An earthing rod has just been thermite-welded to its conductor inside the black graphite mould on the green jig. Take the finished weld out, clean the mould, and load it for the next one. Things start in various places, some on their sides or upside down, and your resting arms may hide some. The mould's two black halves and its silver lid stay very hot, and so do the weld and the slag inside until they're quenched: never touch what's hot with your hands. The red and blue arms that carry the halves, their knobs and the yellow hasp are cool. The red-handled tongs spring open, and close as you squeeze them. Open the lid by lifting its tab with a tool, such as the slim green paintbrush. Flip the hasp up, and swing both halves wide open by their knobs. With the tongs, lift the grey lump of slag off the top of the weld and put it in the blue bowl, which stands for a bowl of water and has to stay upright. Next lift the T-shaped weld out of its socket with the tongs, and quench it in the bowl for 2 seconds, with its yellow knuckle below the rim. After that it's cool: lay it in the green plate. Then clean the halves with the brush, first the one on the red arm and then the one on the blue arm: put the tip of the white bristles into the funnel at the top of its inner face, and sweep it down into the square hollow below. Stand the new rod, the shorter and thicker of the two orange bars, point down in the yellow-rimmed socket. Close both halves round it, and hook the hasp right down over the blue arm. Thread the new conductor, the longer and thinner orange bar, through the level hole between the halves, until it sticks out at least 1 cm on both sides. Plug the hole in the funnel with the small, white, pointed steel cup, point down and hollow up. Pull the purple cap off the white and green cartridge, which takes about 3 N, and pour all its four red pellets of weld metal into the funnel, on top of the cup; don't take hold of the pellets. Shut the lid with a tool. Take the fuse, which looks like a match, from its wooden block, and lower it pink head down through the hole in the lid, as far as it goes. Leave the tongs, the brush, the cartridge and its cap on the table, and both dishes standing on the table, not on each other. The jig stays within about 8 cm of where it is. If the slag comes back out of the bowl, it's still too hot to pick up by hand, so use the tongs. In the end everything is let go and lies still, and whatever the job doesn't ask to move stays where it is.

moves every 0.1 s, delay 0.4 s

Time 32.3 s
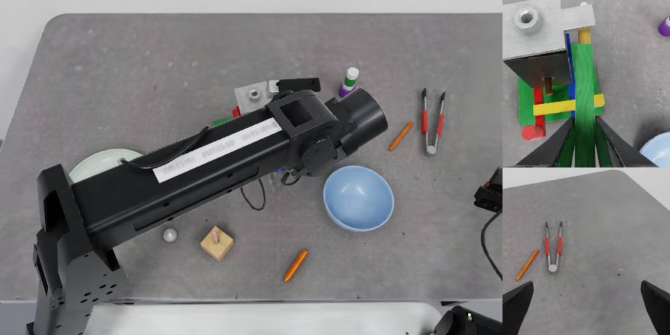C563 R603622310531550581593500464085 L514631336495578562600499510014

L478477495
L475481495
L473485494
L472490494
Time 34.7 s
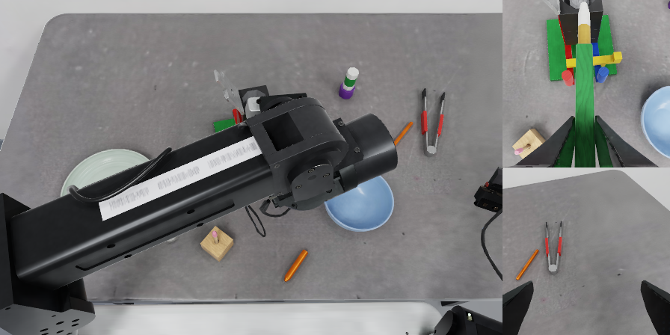C563 R603622310531550581593500464085 L509622316493584554599500514014

L519530494496497499490
L518530493496497499490
L516529494496497500490
L510519495497497500490
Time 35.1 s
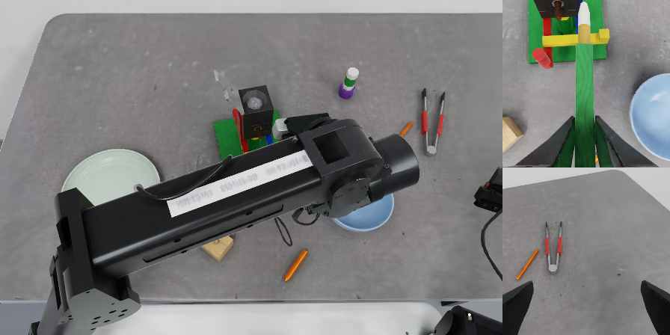C563 R603622310531550581593500464085 L518634315491587549598500518014

L505516497
L502515498
L501517498
L500515498
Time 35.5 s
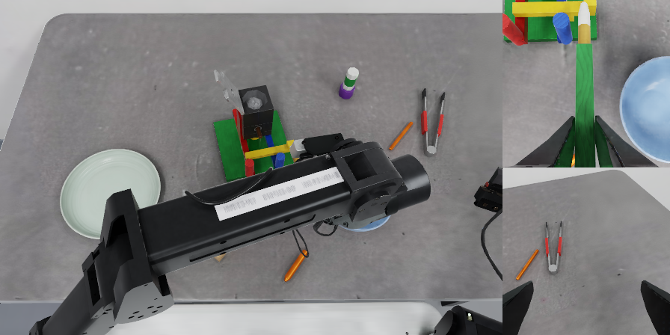C563 R603622310531550581593500464085 L524645313490589544598500521014

L500512498
L499510498
L499510497
L499510498
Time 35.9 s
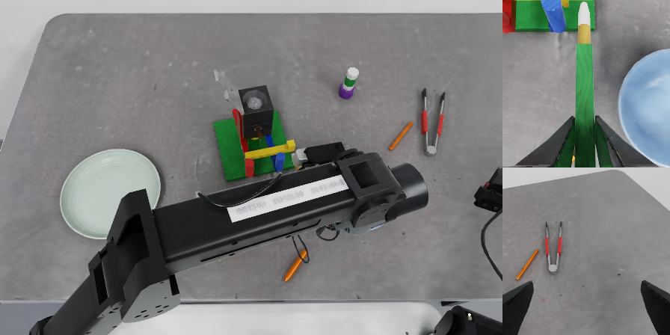C563 R603622310531550581593500464085 L526650313490589544598500522014

L499509498
L499508498
L498506498
L498503498
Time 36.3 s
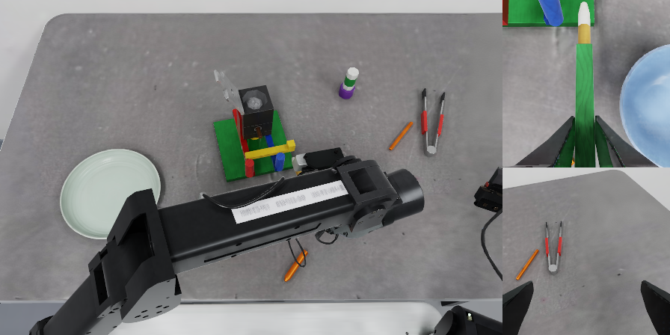C563 R603622310531550581593500464085 L526654313491589544597499522014

L498502498
L498502498
L498501498
L498501498
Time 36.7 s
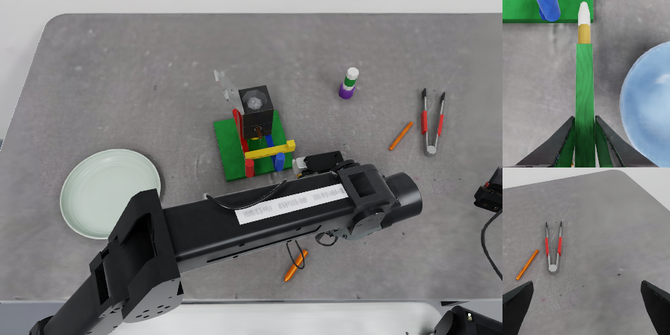C563 R603622310531550581593500464085 L527656313491589544597499522014

L498501498
L498501498
L498501498
L498501498
L498501499
L498501499
L498501499
L496504509
L495506519
L494505525500499501490
L493503526501499500490
L496488515
L498475505
L495467499
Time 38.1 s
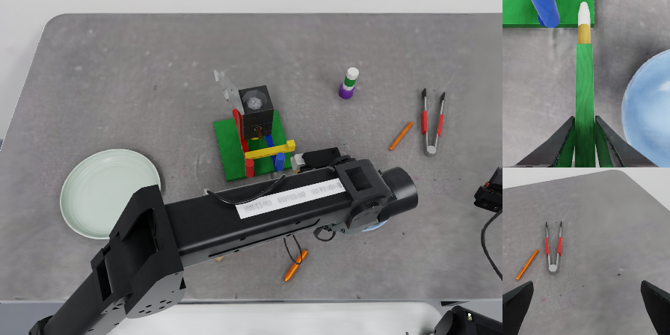C563 R603622310531550581593500464085 L525657317490589543597500523014

L490466497
L485467496
L482469496
L478472496
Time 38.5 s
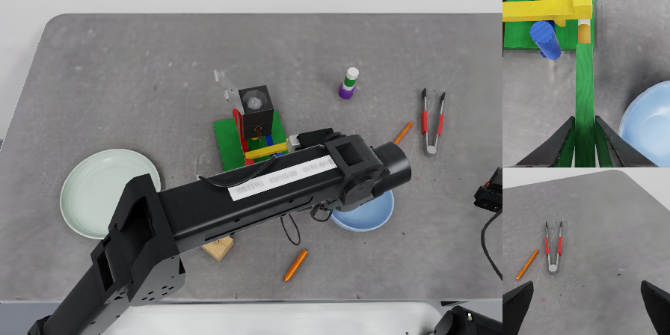C563 R603622310531550581593500464085 L524653322490589544597499524014

L475475496
L471479496
L469483495
L467488494
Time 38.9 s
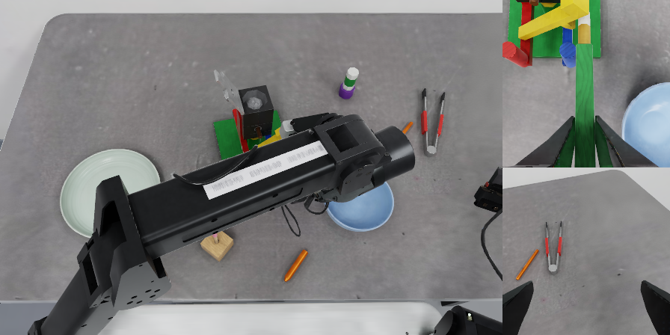C563 R603622310531550581593500464085 L520642321491589544597499524014

L467492494
L482491488
L496489483
L502489480
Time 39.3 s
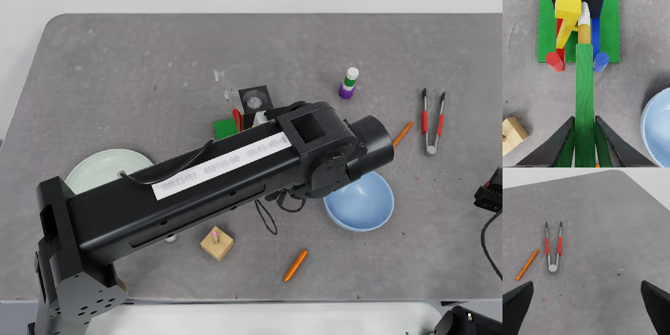C563 R603622310531550581593500464085 L510634318490589544597499524014

L500492488
L498493492
L498493492
L499492491
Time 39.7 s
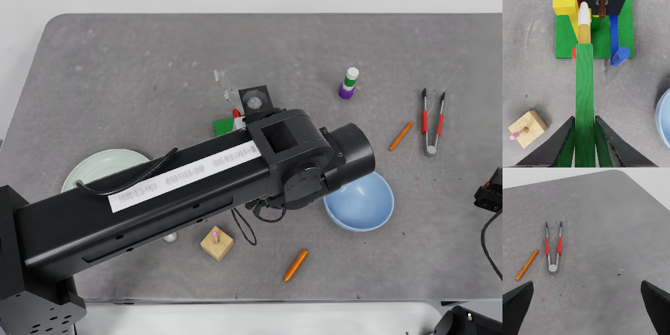C563 R603622310531550581593500464085 L505631313491589544597499523014

L499493493
L498494494
L498495494
L499495494
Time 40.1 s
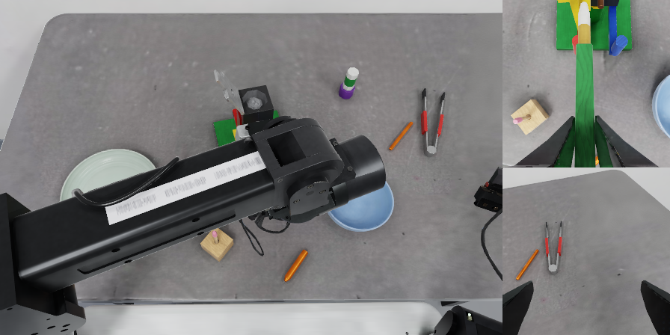C563 R603622310531550581593500464085 L506629309491590544597499523014

L499495495
L498497498
L497498500
L497498501
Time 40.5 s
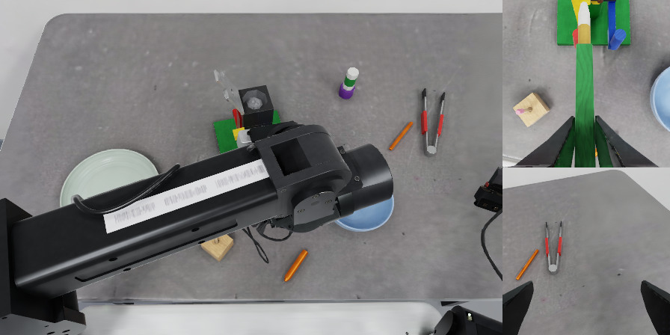C563 R603622310531550581593500464085 L507627306491590544597499523014

L497498501
L497498501
L497498501
L497498501
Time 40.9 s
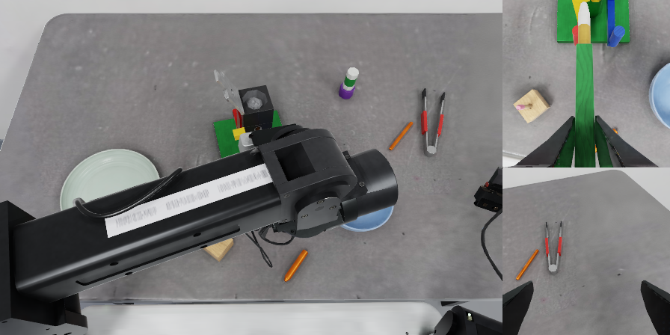C563 R603622310531550581593500464085 L507627305491590544597499523014

L497498501
L498499501
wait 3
R494501509500495501460 L486505503498501500490
R488502517500490501460 L473512506496503500490
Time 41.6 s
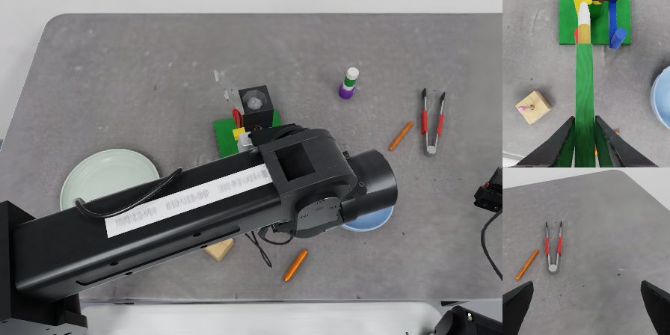C563 R603622310531550581593500464085 L506626305490589544597499524014

R485502522500487500463 L468514508495503499490
R489501516501490500482 L481510506496503498490
R488501516501490500493 L484514504496504497490
R485502518501489500500 L480520505496505497490
R482503521501487500500 L475522507496505497490
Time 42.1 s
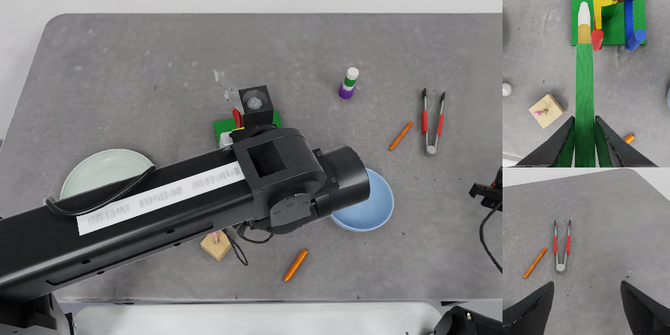C563 R600623314525551582595501470047 L498629307489590542597501523014

R488501515501491499500 L486514506497504497490
R487501514501490499500 L491515512497505496490
R483503516501489500500 L490520519497506495490
R478505518501486500500 L487523524497506495490
